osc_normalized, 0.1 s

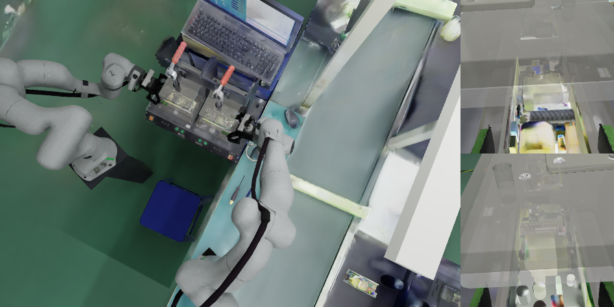R 522 57 35, -32 88 -37, 94 33 -2, 85. L 428 343 29, 29 -92 -28, -95 -30 -1, 85. Camera 274 -223 1441, 11 12 -99, 71 -70 0

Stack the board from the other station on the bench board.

[0.000, 0.003, 0.002, 0.000, 0.000, 0.000, -0.95, -0.002, 0.006, -0.011, 0.008, -0.004, -0.045, -0.94]
